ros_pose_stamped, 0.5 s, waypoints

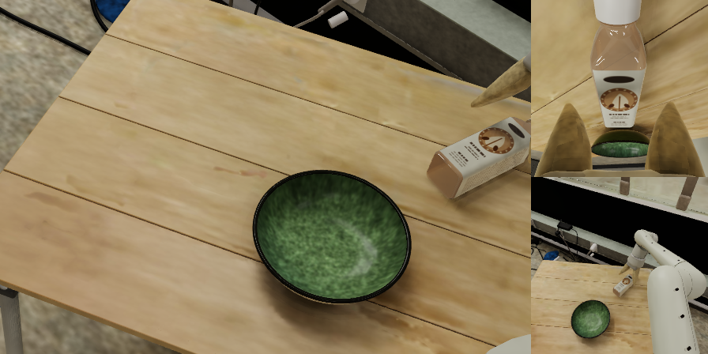R 661 -112 71, -32 33 -88, -72 -69 0, 105. Camera -151 168 853, 63 3 -78, 19 -98 11
pose: {position: {x: 0.6610, y: -0.1121, z: 0.0714}, orientation: {x: -0.893, y: 0.380, z: 0.221, w: 0.093}}
gripper: {position: 0.1049}

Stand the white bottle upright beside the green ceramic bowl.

pose: {position: {x: 0.6609, y: -0.1123, z: 0.0439}, orientation: {x: -0.894, y: 0.379, z: 0.221, w: 0.092}}
gripper: {position: 0.1056}
